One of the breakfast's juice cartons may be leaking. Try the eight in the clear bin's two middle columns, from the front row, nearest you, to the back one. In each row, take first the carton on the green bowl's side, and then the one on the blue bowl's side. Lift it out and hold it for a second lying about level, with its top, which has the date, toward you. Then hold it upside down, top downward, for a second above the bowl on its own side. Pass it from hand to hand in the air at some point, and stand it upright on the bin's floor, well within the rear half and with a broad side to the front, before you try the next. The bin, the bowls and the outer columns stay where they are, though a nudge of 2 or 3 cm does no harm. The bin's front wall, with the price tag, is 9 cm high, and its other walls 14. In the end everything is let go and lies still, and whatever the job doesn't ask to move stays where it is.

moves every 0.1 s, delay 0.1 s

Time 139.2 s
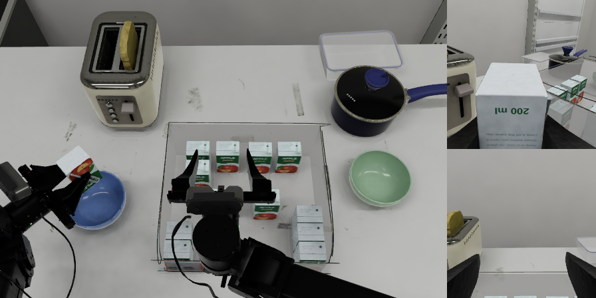C560 R497656338502501600600499498081 L432677342571502571571494429035

L498499500
L500499500
hold
hold
hold
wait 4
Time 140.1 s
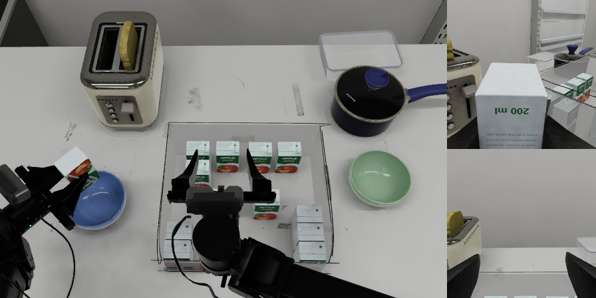C560 R497656338502501600600499498081 L431677342569502572572497431035

hold
hold
L508498501497503497490
L516495502493505495490
L525492504488508492490
L529492506485509490490
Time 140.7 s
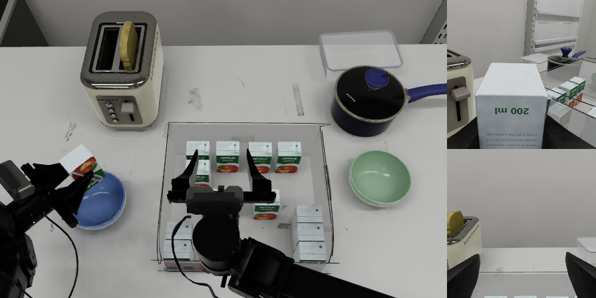C560 R497656338502501600600499498081 L435675343573502569569491428035

L532493506483509488490
L533493507482509488490
L534492507481509489490
L534491507481509490490
L534492507481508490490
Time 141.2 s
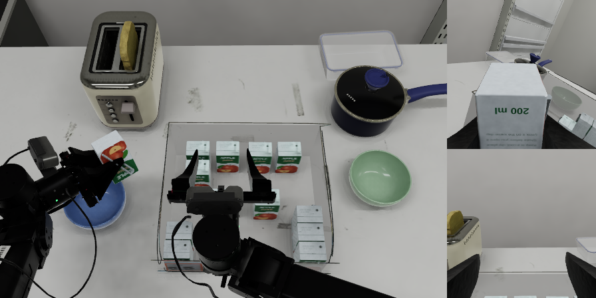C560 R497656338502501600600499498081 L452671346583505555553461424035

L534493507480508490490
L534492507480508491490
L534491507480508491490
L535492507480508492490
L535493507479508492490
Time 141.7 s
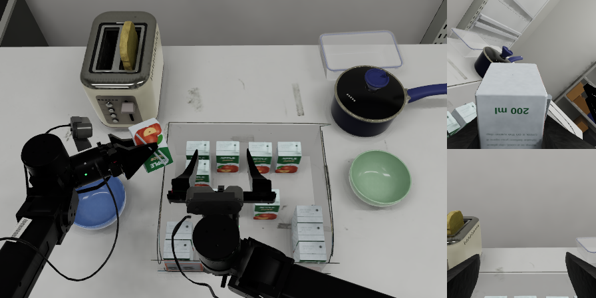C560 R497656338502501600600499498081 L469666350591507542535433435035

L535493508479508492490
L535493508479507493490
L533493507479507494490
L531493507479507494490
L526495506479507494490
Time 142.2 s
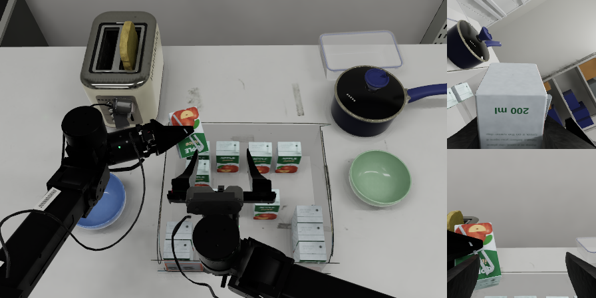C560 R497656338502501600600499498081 L486663354595507529520411458035

L522496504479507494490
L519497500479508494490
L516497497479509495490
L513496495479509495490
L511496494479509495490
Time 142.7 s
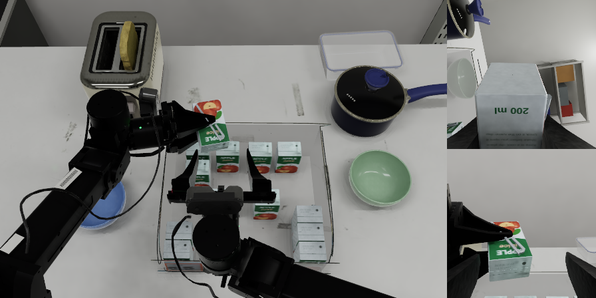C560 R497656338502501600600499498081 L495662355598506517508401489035

L509497493479509496490
L507497493480509496490
L506496494480509496490
L506496494480509497490
L506496494483508498490
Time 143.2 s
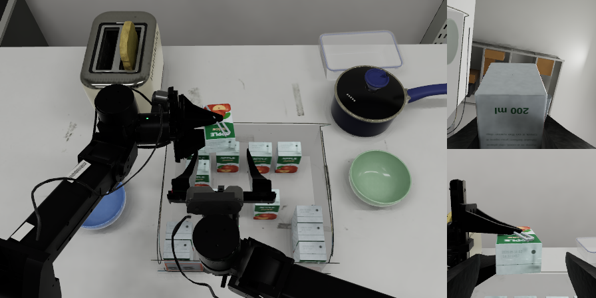C560 R497656338502501600600499498081 L499660353600503504502402522035

L506496494486507498490
L504497496492504499490
L502499498497502499490
hold
hold
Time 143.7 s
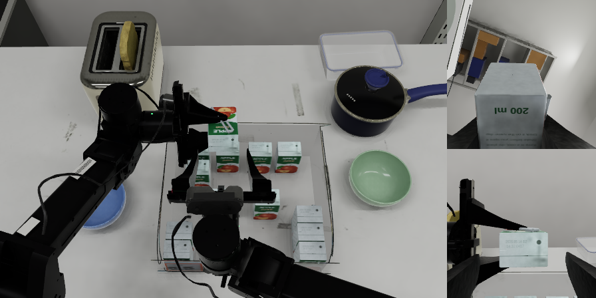C560 R497656338502501600600499498081 L501659352600500498501407537035

hold
L500502499
hold
hold
hold
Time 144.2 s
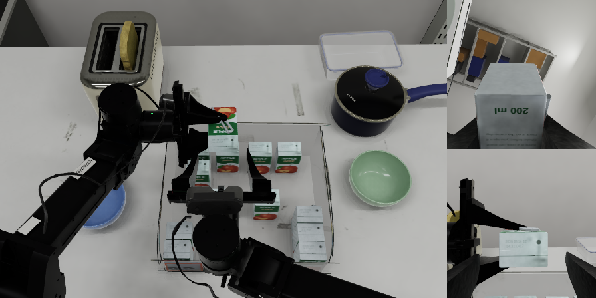C560 R497656338502501600600499498081 L501659351600500497501407537035

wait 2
R501500508
R501500517500499500500
R500500519500499501482
R499499517501498501482
R498499509501498501466
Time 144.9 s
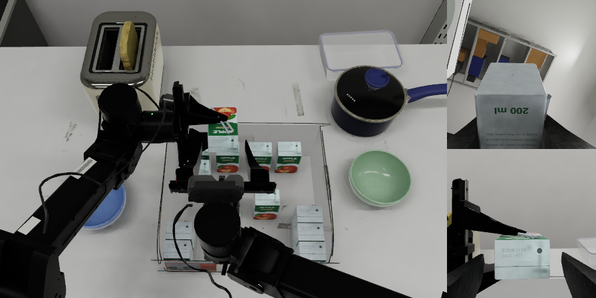C560 R498656343503501600600499497069 L501659351600500497501407537035

R499499504500499500474
R499499501500499500487
R499499500500499500489
R499499500500499500490
R499499501500499500490
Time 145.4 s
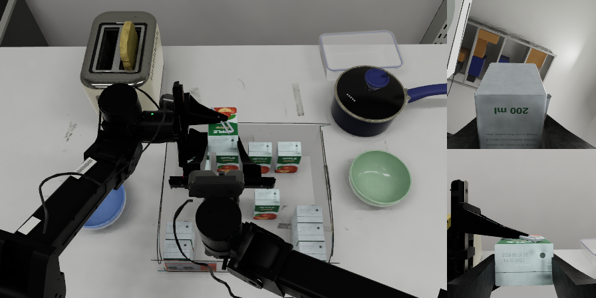C560 R497656344502501600600500498050 L501659351600500497501407537035

L500500500500500500540
L500500500500500500540
R500498500 L497501500499500501527
R502496500 L495501500499500501508
R508498502498501501490 L488501500
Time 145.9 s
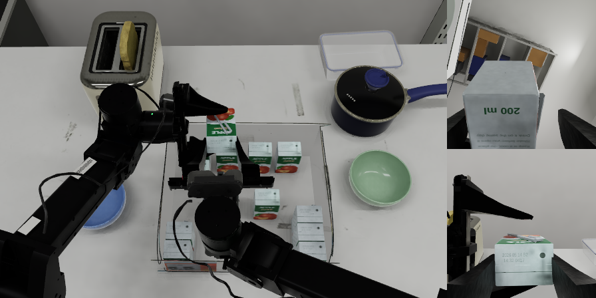C560 R497657345500502600600499500050 L501659351600500497501407536073

R515501504494501501490 L480500501
R522507506489502500490 L471501502
R524512507487502500490 L467501501
R527519507484501499490 L474503505499498501500
R529521506482501499490 L483504509499496502500
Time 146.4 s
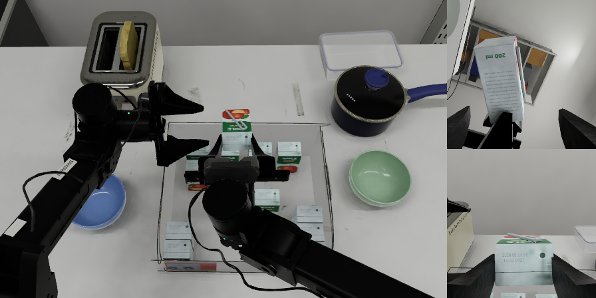C560 R505660348502516599600497499050 L489659352600500498501407535073

R531521506481502499490 L495507515499493503500
R531521505481503499490 L503509520499491504500
R530521504480503499490 L515511525500490505500
R528521504480503499490 L524514525499490506500
R524520502479502499490 L529513523500490507500
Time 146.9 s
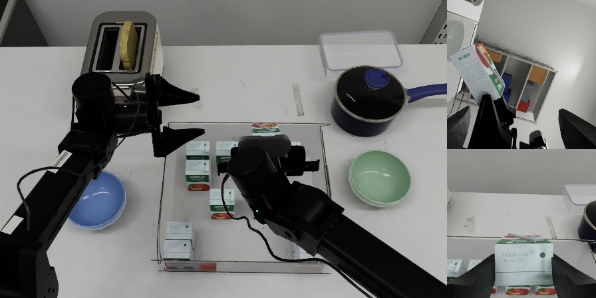C560 R518670351505546589600494498050 L490661360599506508502406534073

R520517501479502499490 L528512523500489508500
R517514499480502499490 L523512521500489509500
R515512499480502499490 L519512518500489510500
R513511498480502499490 L515511515500489511500
R512510497481502499490 L512510514500489511500
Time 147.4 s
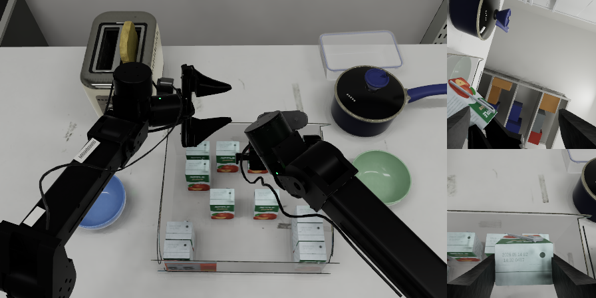C560 R526676353506572569600493499050 L503664369596518523509406532073

R511509496482502499490 L509510511499490511500
R510508495482502499490 L508511509499490512500
R509507495483502499490 L506511508499490512500
R510507495484502499490 L505510507499491512500
R510508495486501498490 L504510507498492511500
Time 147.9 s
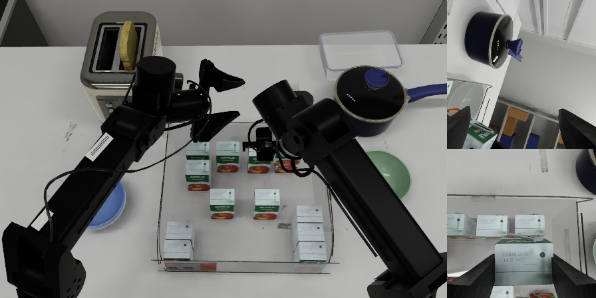C560 R529679353506588547600494499050 L507666373587532537520408533073

R510507495488501498490 L503510507498492511500
R507505495492501498490 L503510506498493510500
R505504495496500498490 L503510505498494509500
R504502496 L501509504498496506500
R503501498 L499508502498498503500
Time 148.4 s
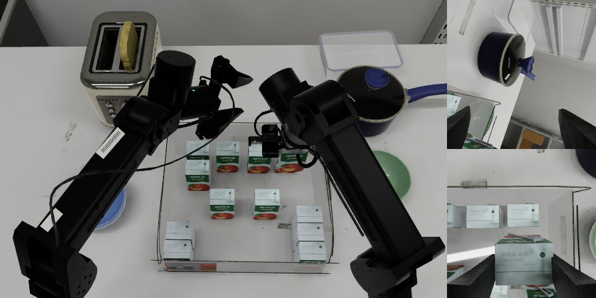C560 R532681353507593536600493497050 L510667375578543545529411535073

R502500498 L499507501
R502500498 L499506502
R502500499 L499506502
R502500499 L499506501
R502500499 L498504501
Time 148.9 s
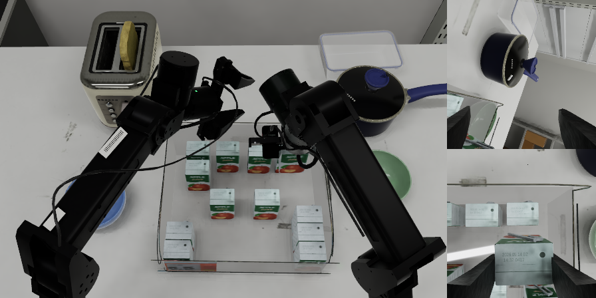C560 R532681353507593535600493498050 L510668375578545545530412536073

L499503501
L499502500
hold
hold
hold
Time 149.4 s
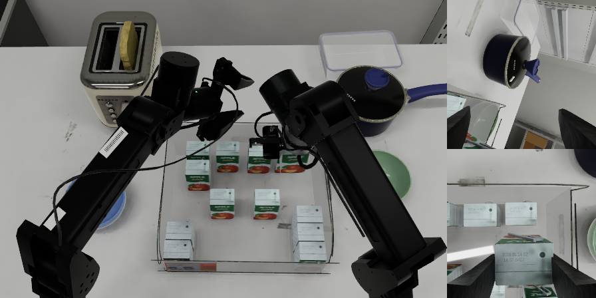C560 R532681353508593535600492498050 L510669375577545545531412537073

hold
R500507500 L498502496500500502500
R500515500 L495504491500501504500
R498525503 L493504485501503506500
R497531505501501501490 L492503482502504507500
R497533507 L491505479502504508500
R498533508501500502490 L490507477501504509500
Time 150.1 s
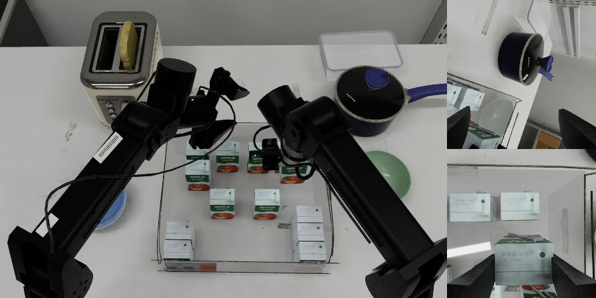C560 R533692351510594533600490498050 L507672370574552542539415536073

R498528508 L490508475501505510500
R497524508 L491508473501506510500
R497517507501500502490 L492509472501506511500
R497512506 L492508471502506511500
R498508504 L494508471502506511500
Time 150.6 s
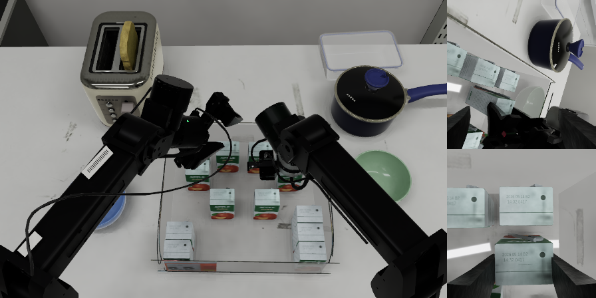C560 R533704353509594533600491498050 L502676358568563537555423532073

R499507503 L495507471502506511500
R499504503499500501514 L497507471502507512500
R498502502499500501511 L499507471502507512500
R498497501499500501506 L501508473502506512500
R498495499 L502508474502506511500
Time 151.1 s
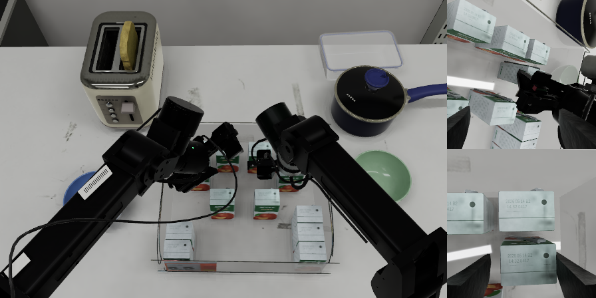C560 R533705354509594534600491497060 L501680344559574532571434524073

R498485499 L503508476502506511500
R499478497 L504509478502506512500
R503476495498499504510 L507511481502506512500
R507477494498499507510 L509512485502506511500
R510477494498499511505 L511513490502505511500
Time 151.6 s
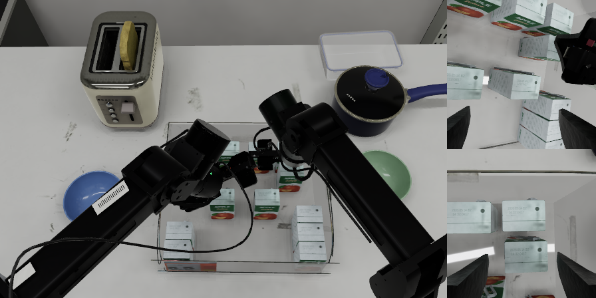C560 R533695354506593535600494497067 L504685334547584528584448514073

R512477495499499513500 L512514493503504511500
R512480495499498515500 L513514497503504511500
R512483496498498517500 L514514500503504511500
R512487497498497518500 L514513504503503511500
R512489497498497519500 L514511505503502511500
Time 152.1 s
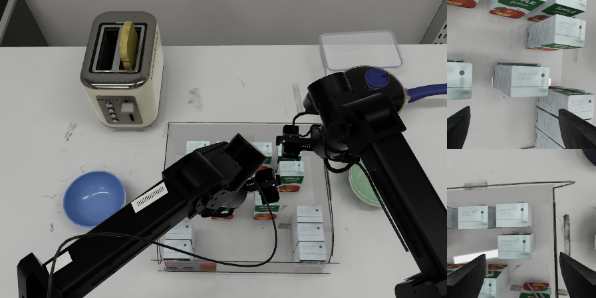C560 R541683353487592536599516497069 L511693332535590528593463505073

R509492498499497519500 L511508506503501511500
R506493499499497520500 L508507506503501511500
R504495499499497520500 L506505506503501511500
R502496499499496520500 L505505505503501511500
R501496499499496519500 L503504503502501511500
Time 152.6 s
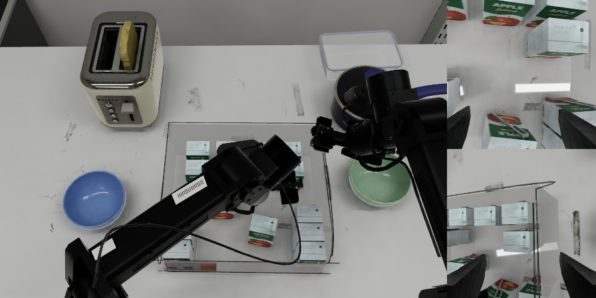C560 R548679352461585534590543497069 L517696335521593531598478501073

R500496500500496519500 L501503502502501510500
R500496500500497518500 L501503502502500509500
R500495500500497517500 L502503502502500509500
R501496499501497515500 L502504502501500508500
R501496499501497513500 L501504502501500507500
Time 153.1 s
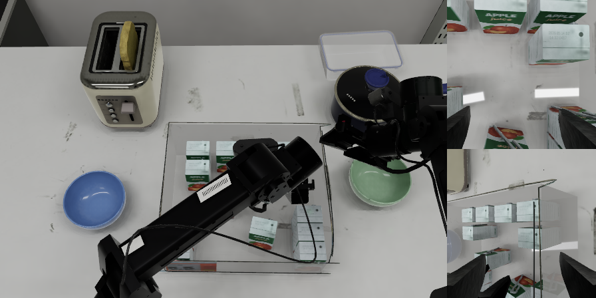C560 R550678352440573533577564498069 L520698337509594534600491499073

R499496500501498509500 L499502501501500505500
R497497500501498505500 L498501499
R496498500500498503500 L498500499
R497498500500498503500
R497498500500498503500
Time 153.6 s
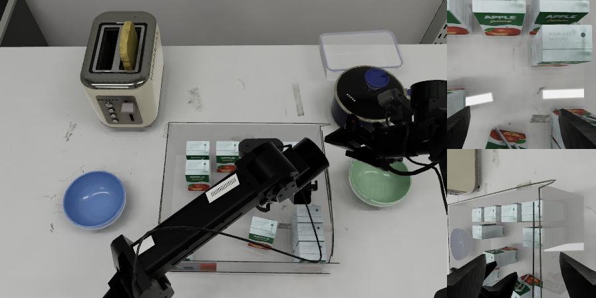C560 R552678352435569533572569498069 L520698338505594535600495498073

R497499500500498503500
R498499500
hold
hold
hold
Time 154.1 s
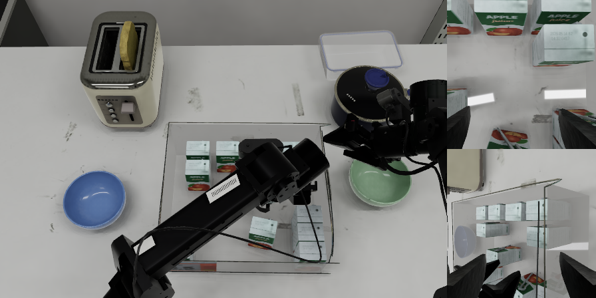C560 R551677352433567532571571500069 L520698338504594535600496498073

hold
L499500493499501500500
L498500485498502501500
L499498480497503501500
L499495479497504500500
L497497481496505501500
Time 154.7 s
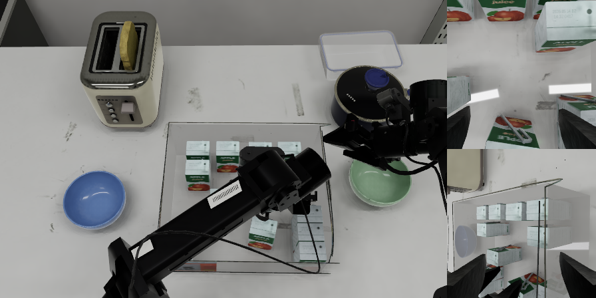C560 R550677352433567532571571500069 L519699332502595532600499495073

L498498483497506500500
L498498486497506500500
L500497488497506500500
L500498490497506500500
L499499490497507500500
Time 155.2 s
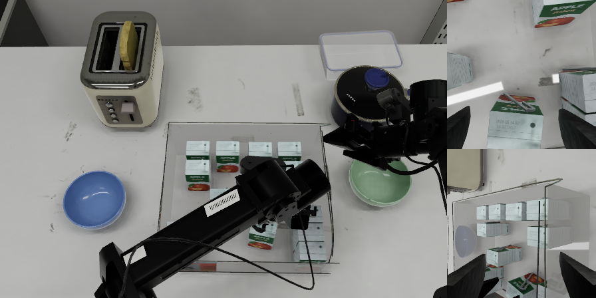C560 R550677352433567532571571500069 L518699326502596528599501488073

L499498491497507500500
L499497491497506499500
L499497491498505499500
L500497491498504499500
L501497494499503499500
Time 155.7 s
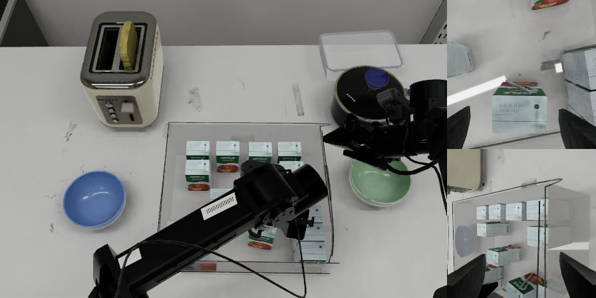C560 R550677352433567532571571500069 L517699322503597524598502480073

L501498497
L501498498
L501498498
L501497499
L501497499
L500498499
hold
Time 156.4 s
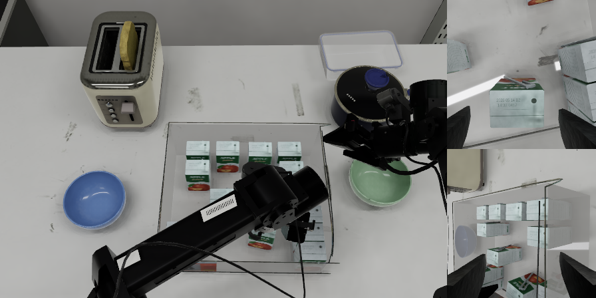C560 R550677352433567532571571500069 L517699321503597524598502478073

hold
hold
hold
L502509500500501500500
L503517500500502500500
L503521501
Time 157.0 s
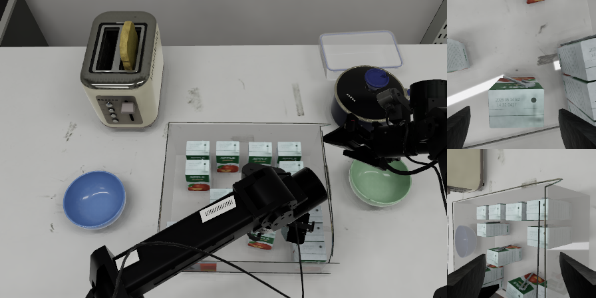C560 R550677352433567532571571500069 L517701321504597523597502477073

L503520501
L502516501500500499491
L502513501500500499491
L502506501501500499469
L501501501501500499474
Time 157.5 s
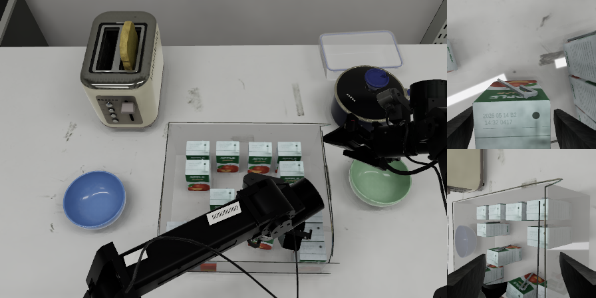C560 R550677352433567532571571500069 L517710321504597523597502476059

L500499501501500499487
L501499501500500499490
L501499501500500499490
L501499500500500499490
R497499500500500502500 L501492498502500500490
R494498500500501504500 L501484497504500500490
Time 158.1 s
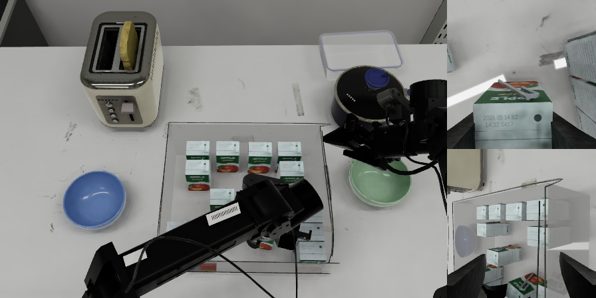C560 R550677352433567531570571500069 L517710321504597523597501476050

R490496500500501507500 L499476502511500498490
R488493500501501509500 L496472507517500496490
R485491500501500510500 L495470515521500495490
R484490500501500511500 L496469519523500494490
R483490500501499511500 L496467522524500494490
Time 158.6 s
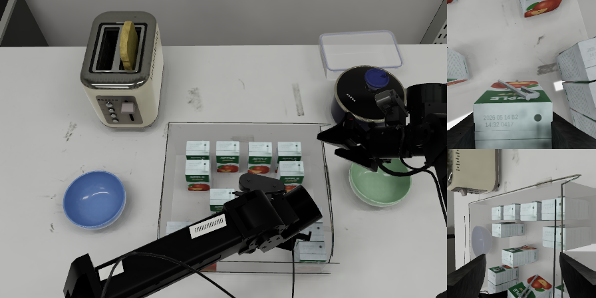C560 R546675352425558532562579500069 L516700322510591540597501474050

R482489500500499512500 L497465523525500494490
R482488500500499512500 L496464525525499494490
R482488500500499512500 L496463525525499494490
R482487500500498512500 L496462525526498493490
R482487500500498512500 L495461525526498493490
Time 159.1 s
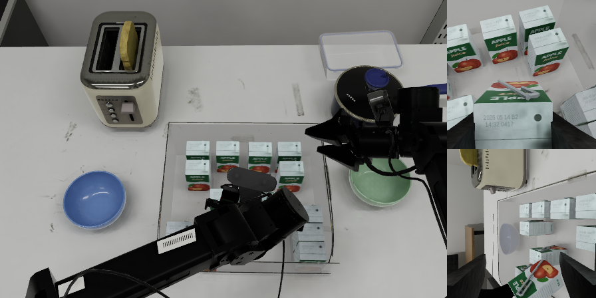C560 R538671351415544530546589500069 L514687331518571568596502473050

R483487500500497512500 L496462524526497493490
R483487500500497512500 L496462523525497493490
R484487499499496512500 L496464520525496494490
R485487499499496511500 L496466518525495493490
R486487499499495511500 L496469514525494493490
